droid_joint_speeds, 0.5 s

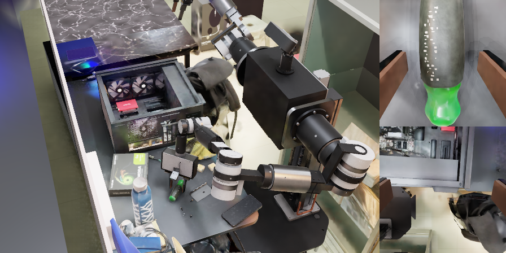R joints 58 33 9 -98 123 128 52, 252 -534 503, 30 -1 -96, 2 -100 1, 74. L joints -13 106 21 -79 -100 77 -137, 463 47 33, 14 15 -98, 72 -70 0, 52. Camera 821 1153 1392, -26 -70 -66, -94 35 0

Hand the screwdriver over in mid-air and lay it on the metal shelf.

[0.00, 0.00, 0.00, 0.00, 0.00, 0.00, 0.00, 0.00, 0.06, -0.01, -0.04, 0.00, 0.07, 0.04, -0.02, 0.31]
